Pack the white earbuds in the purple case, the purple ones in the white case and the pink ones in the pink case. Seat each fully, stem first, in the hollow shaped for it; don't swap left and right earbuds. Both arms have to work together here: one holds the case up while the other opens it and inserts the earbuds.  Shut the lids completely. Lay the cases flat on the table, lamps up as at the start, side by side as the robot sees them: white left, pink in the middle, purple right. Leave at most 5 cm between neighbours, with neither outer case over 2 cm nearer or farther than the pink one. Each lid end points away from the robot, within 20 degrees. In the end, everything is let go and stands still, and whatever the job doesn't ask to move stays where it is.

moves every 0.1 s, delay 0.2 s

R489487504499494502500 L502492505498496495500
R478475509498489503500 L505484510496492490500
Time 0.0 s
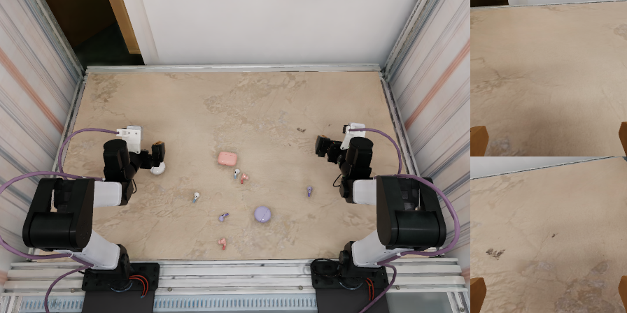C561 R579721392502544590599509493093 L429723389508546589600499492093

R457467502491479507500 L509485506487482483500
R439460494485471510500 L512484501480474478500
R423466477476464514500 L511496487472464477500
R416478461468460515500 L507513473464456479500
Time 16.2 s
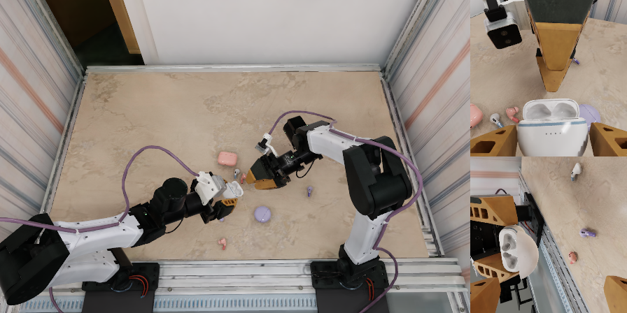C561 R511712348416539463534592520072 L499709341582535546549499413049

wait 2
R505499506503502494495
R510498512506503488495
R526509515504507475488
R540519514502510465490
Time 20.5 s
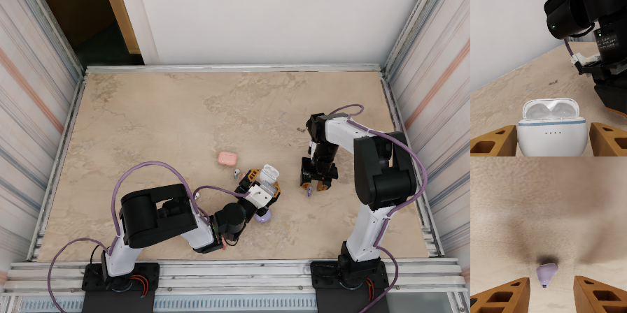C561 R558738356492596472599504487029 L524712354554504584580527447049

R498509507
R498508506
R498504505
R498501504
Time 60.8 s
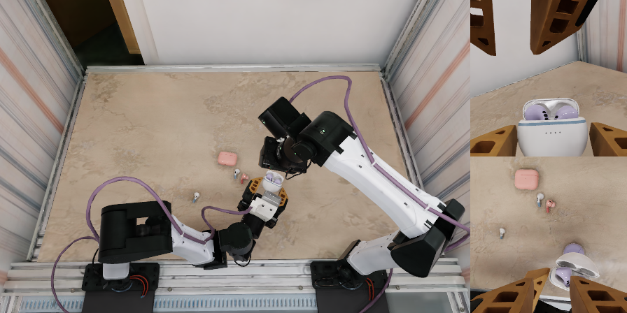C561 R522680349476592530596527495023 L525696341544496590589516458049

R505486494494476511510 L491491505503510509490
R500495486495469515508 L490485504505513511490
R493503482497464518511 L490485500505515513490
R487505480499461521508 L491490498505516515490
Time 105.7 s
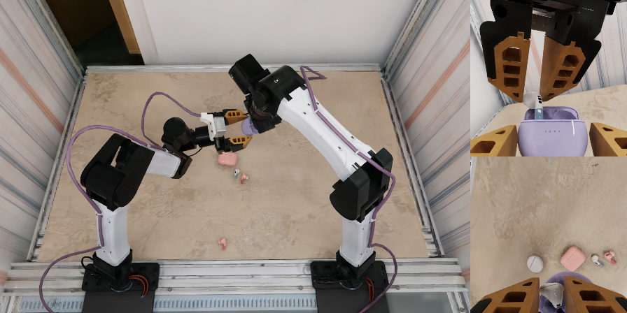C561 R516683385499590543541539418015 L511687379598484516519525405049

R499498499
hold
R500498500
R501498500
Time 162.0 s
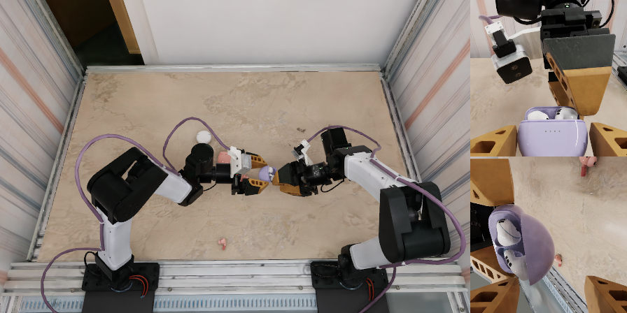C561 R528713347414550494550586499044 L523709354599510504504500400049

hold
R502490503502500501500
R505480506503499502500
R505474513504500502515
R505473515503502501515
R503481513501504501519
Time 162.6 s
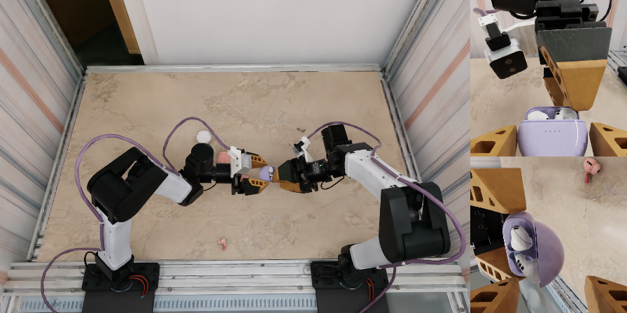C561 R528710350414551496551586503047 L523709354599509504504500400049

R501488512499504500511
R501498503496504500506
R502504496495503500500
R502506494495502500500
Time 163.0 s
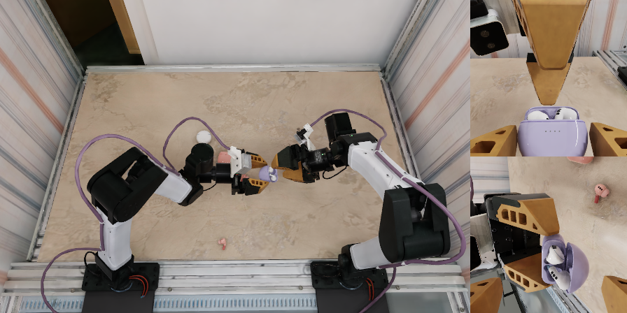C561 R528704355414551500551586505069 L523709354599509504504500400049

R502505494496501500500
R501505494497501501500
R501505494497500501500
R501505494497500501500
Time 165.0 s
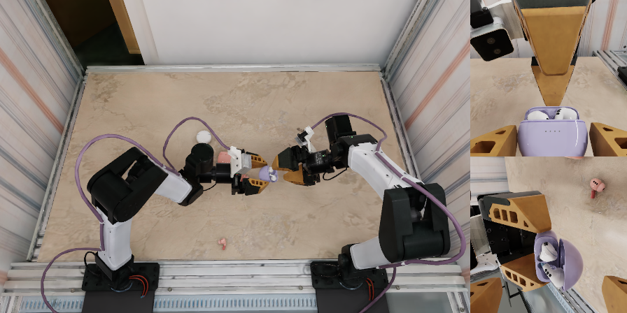C561 R529706354414551499551586500069 L523709354599509504504500400049

R485499505503500498500
R487498506502500498500
R490495506
R491493506
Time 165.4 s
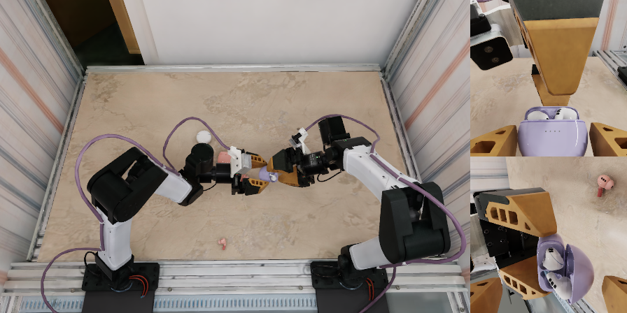C561 R525706353413550497550587501069 L523709354599509504504500400049

R492490507502500498500
R494487508503500498500
R496484509503500498500
R497484507503500498500
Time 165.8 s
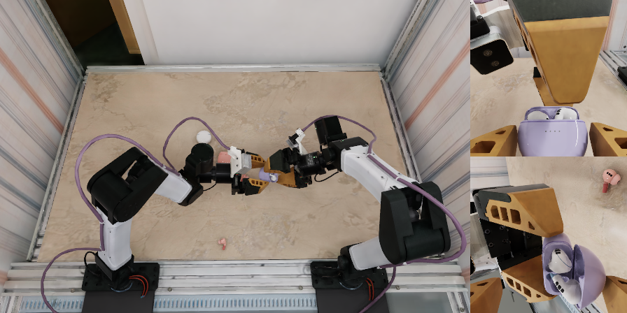C561 R523706352413550496550587499069 L523708354599509504504500400049

R497483507503499498500 L500502499
R497482506504499499500 L500503499
R497480506504499500500 L500503499
R497479506504498501500 L500503499
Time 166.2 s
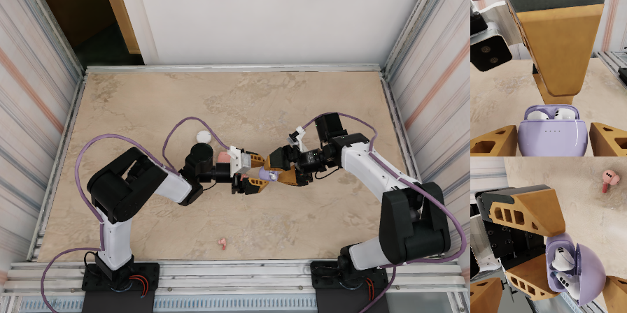C561 R524704353415552495552585498069 L523708354600508504504501400049

R496477506504498502500 L500503499
R494475506505498502500 L500503499
R496474506505498503500 L500503499
R499473506505498503500 L500503499
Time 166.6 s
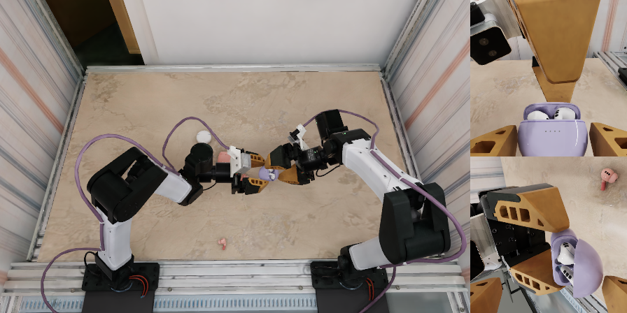C561 R524702353416554495554584497070 L523708355600508504504501400049

R503473505505498503500 L500502499
R505475503504498502500
R506482501
R503487500
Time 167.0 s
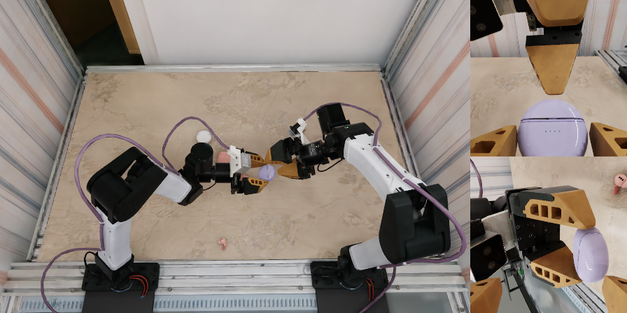C561 R524697354415552495552585501070 L523709355599510504504500400049

R500491500
R499492501
R499491503
R499492503
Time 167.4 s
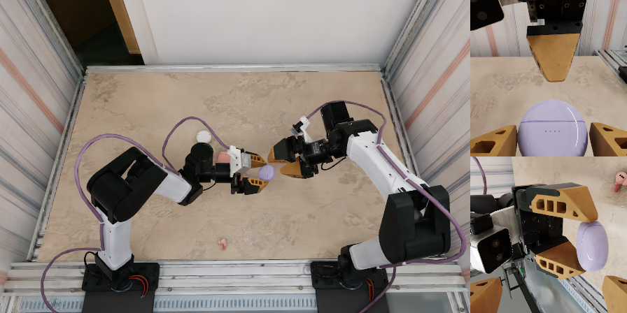C561 R525695354415552494552586501070 L523709355599510504504500400049

R499495502
R500498500
hold
hold
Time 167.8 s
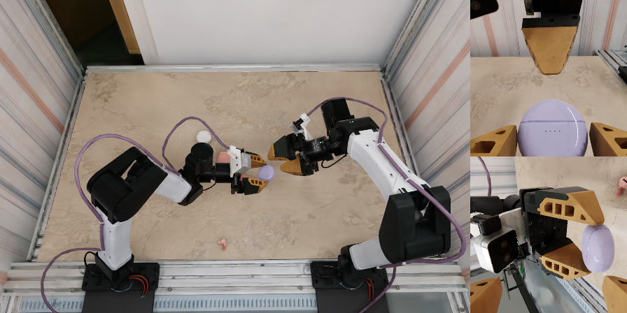C561 R525693355414552495551586502070 L523709355599510504504500400049

hold
hold
R502490491502500500500 L507497514498495500490
R503481482503500501500 L515496528495490501490
R505475472 L522505548488480505490
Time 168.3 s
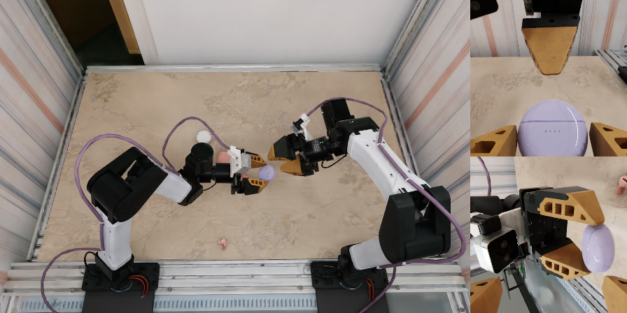C561 R525693354414552495552586502070 L523709355599510504504500400049

R507477466 L526518564479471510490
R506486469497500499500 L521537572471462515490
R505494475495500499500 L515548576467457518490
R503504486493500498500 L505553574468452520490
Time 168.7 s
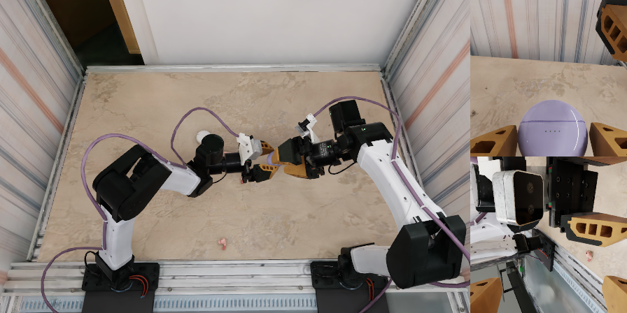C561 R527684347414550498550586508070 L530706367597512520521494402049

R502510494493500498500 L496554571470450520490
R501510498494500499500 L484551562475448521490
R501510499496500499500 L475548555478447521490
R500509500496501499500 L465540546484446521490
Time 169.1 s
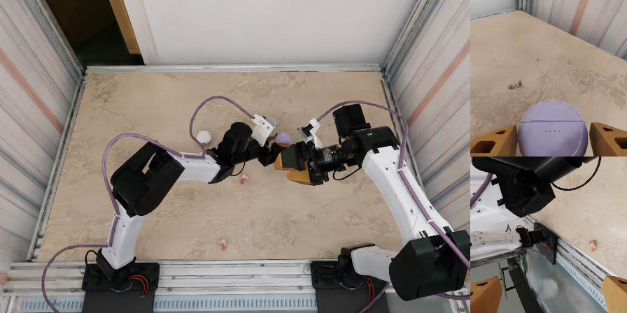C561 R528682342414551497551586506070 L536716388578534551560477424049

R500509501496501499500 L459533539489446522490
R500509501496501499500 L455525528494450521490
R501510500496501499500 L453518521498454521490
R501510500495501499500 L457525512499463518490
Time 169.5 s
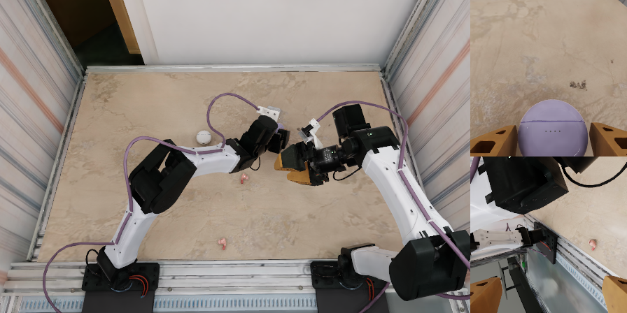C561 R528682342414551496551586506070 L532723402540553575591482463049

R501508500496501499500 L463532508499472516490
R500505501497501499500 L471536503498481512490
R500503500 L479534501498487510490
L486523501499491506490
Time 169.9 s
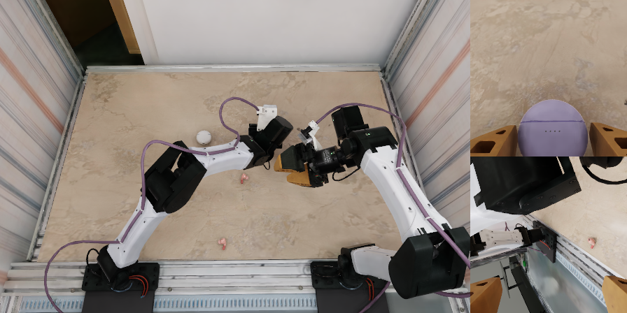C561 R528684342414551495551586503070 L525728406508556582600494494049

L491515502500493504490
L490514500499495504490
L488517498498496506490
L488516498498496506490
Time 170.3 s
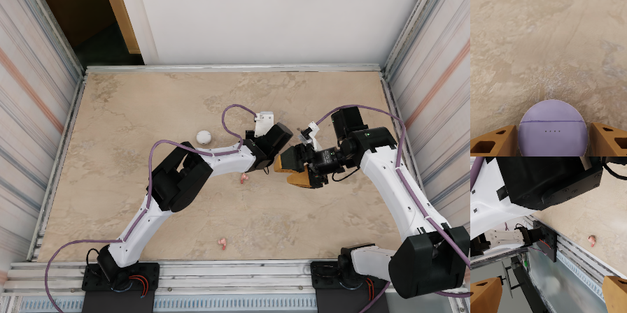C561 R528685342414551495551586501070 L522734405501558581600499500049

L488516498498496506490
L488516498498496506490
L488516498498496506490
L488516498498496506490
L490514498498497505490
L493508499499498503490
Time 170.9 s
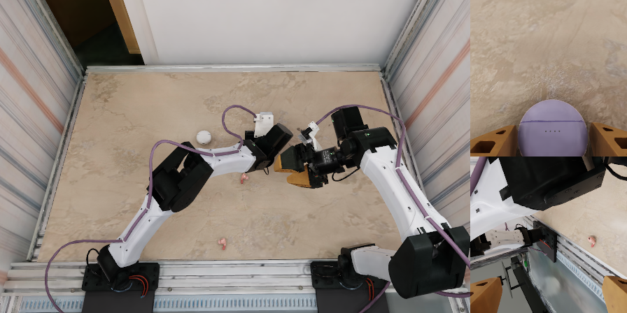C561 R528684342414551495551586501070 L521736405499558581600500501049

L497501500
L498500500
hold
hold
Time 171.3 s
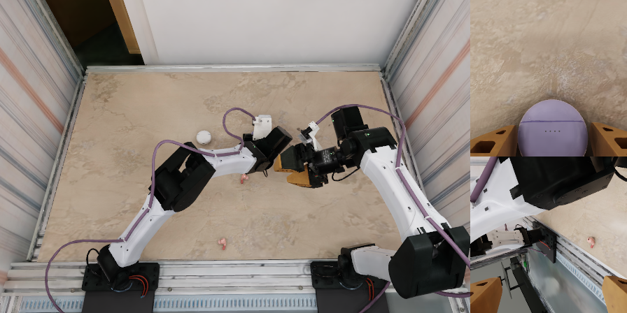C561 R528685342414552495552586501070 L519738405496559581600504503049

L500500500500500500514
L500500500500500500511
L500500500500500500509
hold
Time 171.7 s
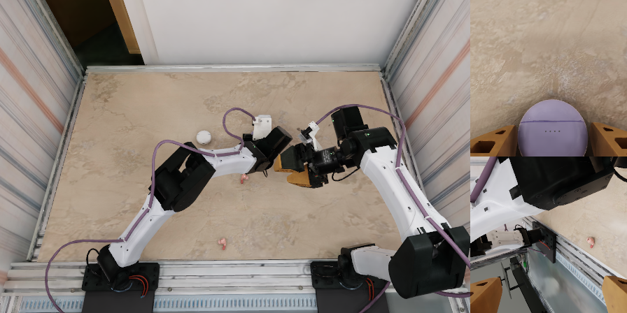C561 R528685342415552495552586501070 L519738405495559581600504503054

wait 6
L502472501502501497500
L503445503505501494500
L502430502506502493500
L502415501507503492500
L484425484503507493506
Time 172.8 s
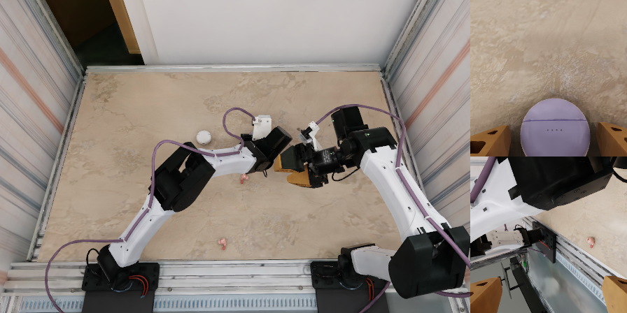C561 R528685342415552495552586501070 L518737404495559580600505503059

L465448464497511497506
R490496508501495502500 L451478448491513500510
R480493515503491503500 L452491448490514498506
R474494518503489504500 L461496456492513495507
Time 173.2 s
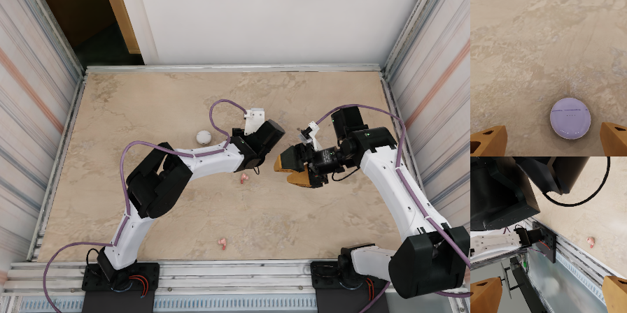C561 R528685342415552495552586501070 L511722396499560580600503499066

R472494516504488505500 L469495463494512494500
R481497508502492505500 L484490475498510492500
R489500502500495504500 L493487483500509492500
R494498500500496504500 L502491494500507493500
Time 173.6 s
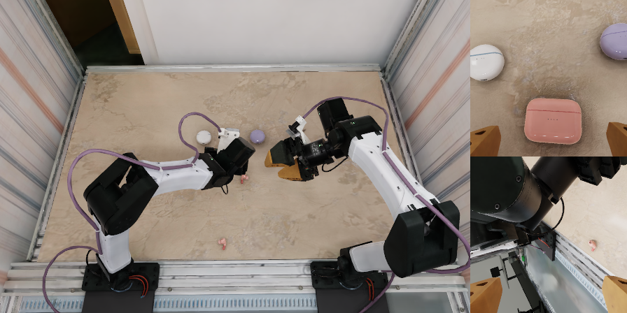C561 R522686346415552488552585505070 L493727379502571570599506490074

R494497499500497504500 L505496499500505495500
R494497499500497504500 L507494503501504495500
R495497499500497503500 L506493503501504496500
R495498499499497503500 L505493503502503496500
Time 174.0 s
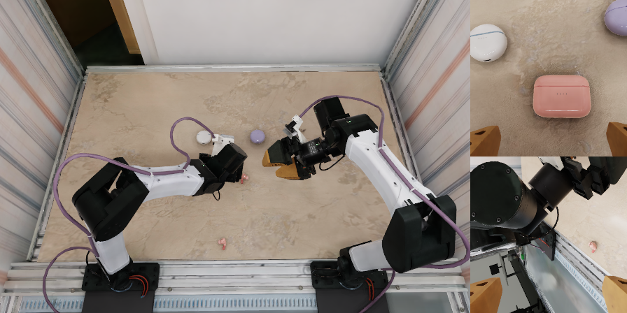C561 R521687347415551487551586506070 L491729375505573568599505487074

R495498498499497503500 L505493503502503496500
R495498499499498503500 L505493503502503496500
R497497499 L505493503501503496500
R498497500 L504493503501503497500
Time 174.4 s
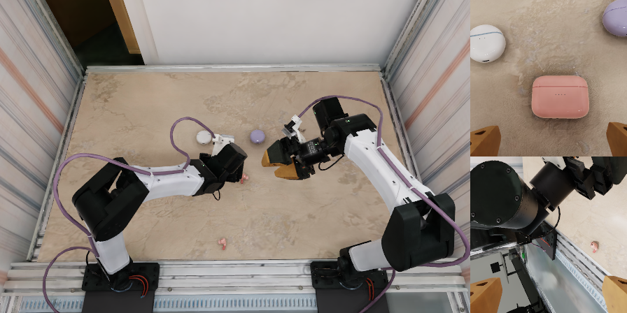C561 R521687347415550485550586506070 L491729375506573568599504486074

L503493503501502497500
L502493501
L502494500
L501494500
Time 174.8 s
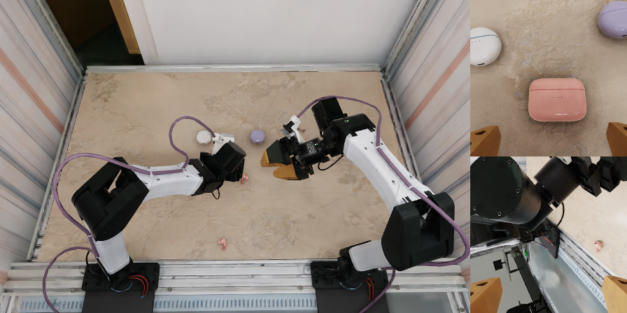C561 R520686346414549484548587506070 L492729376509573568599503484074

L501494501
L501496501
hold
hold
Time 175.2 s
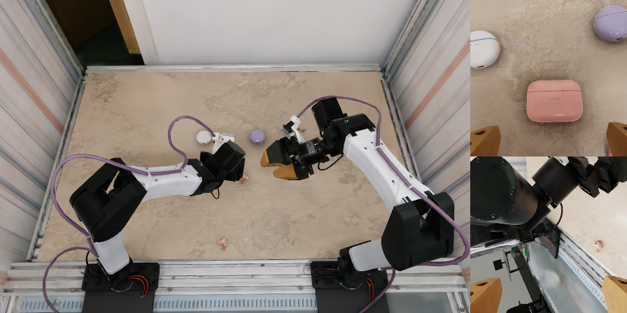C561 R520686346414548484548587506070 L492727376510572568599501484074

hold
L503505510504500500500
L506510520507500499500
L506518523508500500500
L503531520506499502500
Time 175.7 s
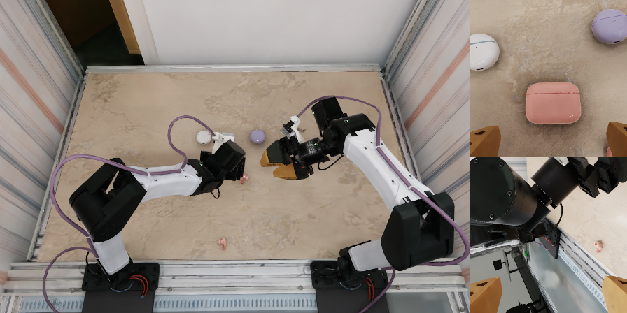C561 R520686346414548484548587507070 L493726377512571570599500483074

L500536512502498504500
L498534506500498504500
L496527504500497504500
L495523503500497504500
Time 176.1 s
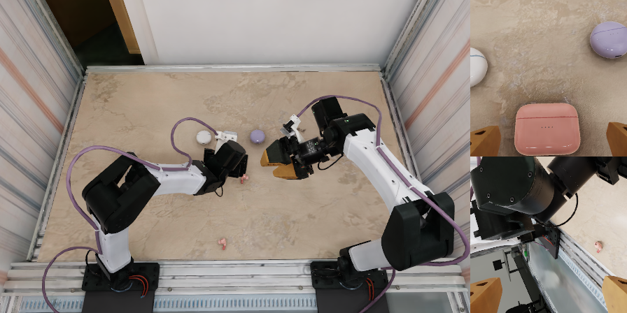C561 R520686346414548484548587507070 L495731382513567573598499483074

L494521502500497504500
L494519501499497504500
L493518500499498504500
L493518500499498505500
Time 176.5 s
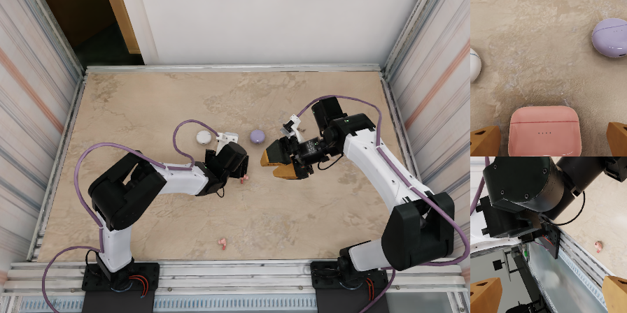C561 R520686346414548484548587507070 L496734383513566574599499483074

L493519500498498505500
L493519500498498505500
L494516499498498504500
L496508500500498503500
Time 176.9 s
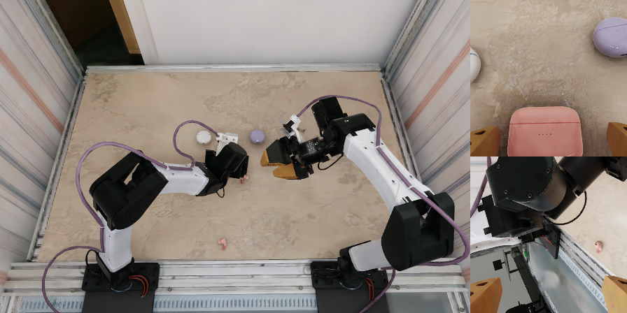C561 R520686346414548484548587507070 L495735383512567574599500483074

L498502501
hold
hold
hold
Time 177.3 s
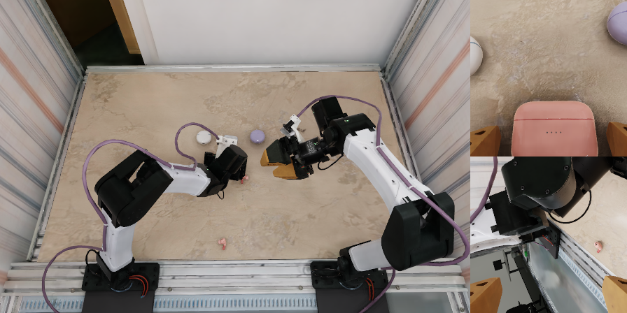C561 R520686346414548484548587507070 L494738383509567573599503485074

hold
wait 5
L501499500500500499460
L501499500500500499460
L501499500500501499460
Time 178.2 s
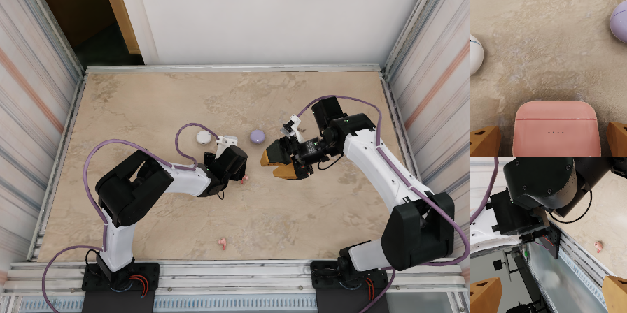C561 R520686346414548484548587507070 L494738383508567573599504485067

L501499500500501499460
L501499499500501499460
hold
hold
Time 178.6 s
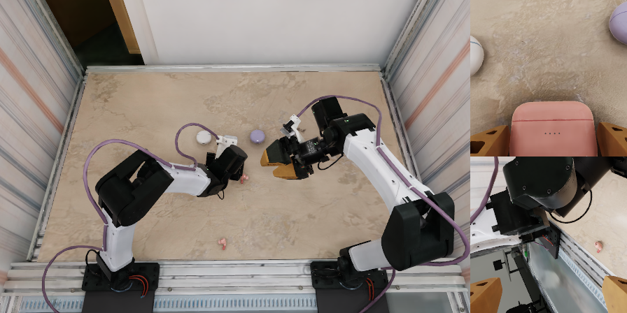C561 R520686346414548484548587507070 L494738383508567574599504485060

hold
hold
L501480500502501497490
L503459501505502495490
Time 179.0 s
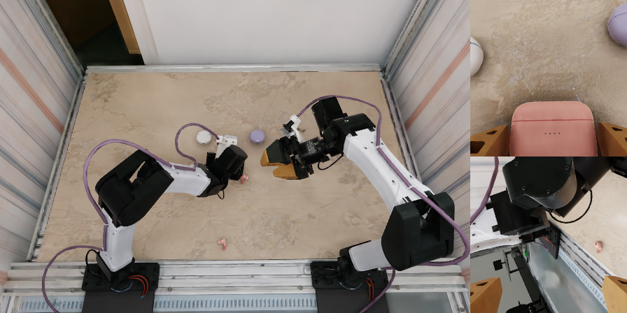C561 R520686346414548484548587507070 L494738383509567574599503485060

L507446495507510490490
L511438488510519486490
R507495490502494500500 L514447475514531484490
R513489481503489500500 L519456467518540482490
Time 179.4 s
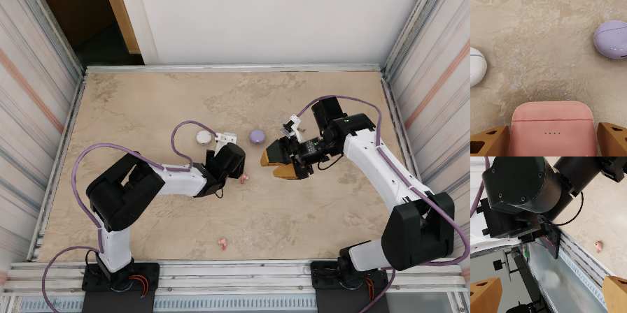C561 R520686346414548484548587507070 L495731382516564575598498481060

R506492489502481503500 L520457458524545482490
R497500500498474505500 L523446454530547481490
R481521521495476507500 L521436455533543481490
R470534531495480508500 L519429458535538481490
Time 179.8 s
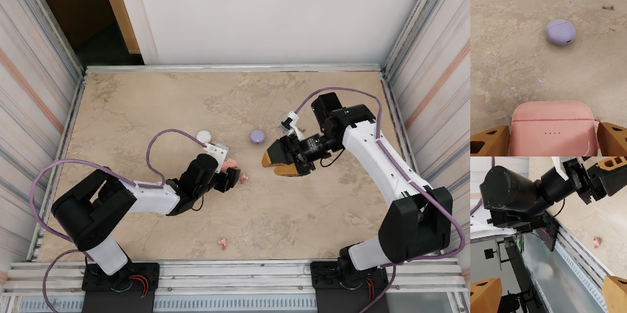C561 R520683346416549477546587518070 L494726369548554569585489449060

R461540523496485508500 L515435466532530483490
R455541517497489508500 L510445471528524486490
R459531497499493507500 L508462482519516490490
R463522485500497507500 L506474491513510494490
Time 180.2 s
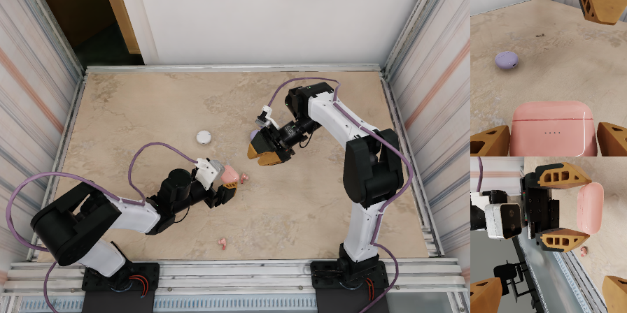C561 R510697358422546458540589522070 L497716356576531558562494422060

R473513482499500506500 L505479497509506495490
R480509485498501505500 L503483499507504496490
R489503495498503504500 L502485500506503497490
R495503498496503503500 L502487500505502497490
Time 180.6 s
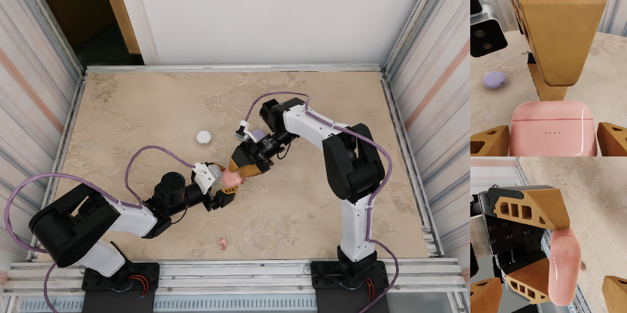C561 R499709353424544452536590524070 L498712353582523553555498416060

R499500497495502502500 L502487500505502497490
R501498495495501502500 L502487500505502497490
R501498494495501502500 L501489500504501498490
R501498494495501502500 L501491500503501498490
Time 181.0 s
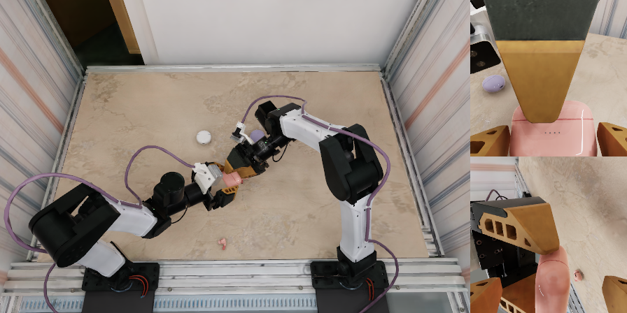C561 R497711354423543453536590524070 L498711353583522552554499416060

R502498493495501502500 L501493500
R502498493495500502500 L500494500
R502498493496500501500 L500496500
R502498496497500501500 L500497500
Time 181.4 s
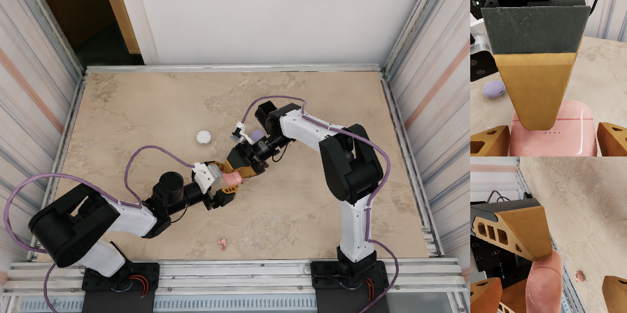C561 R497711354422542453535591523070 L499710353583519552553500415060

R502499496
R502499497
R502499498
R502499498
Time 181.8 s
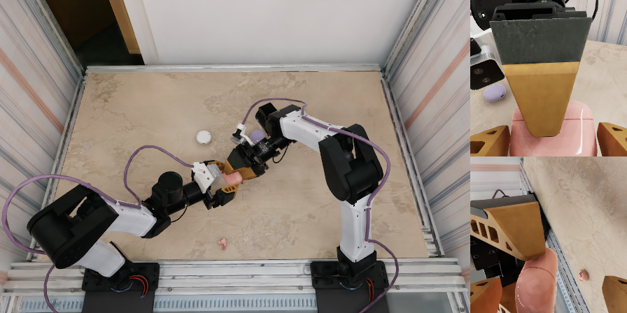C561 R497710353422540452534592521070 L499708353584518552552501415060

hold
hold
hold
hold
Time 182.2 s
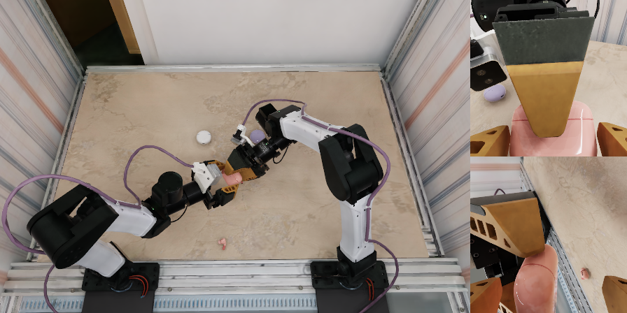C561 R497710353422540452535592519070 L499708353584518552552501415060

hold
R504504502501501500500
R507510504501502500500
R509514505502503500500
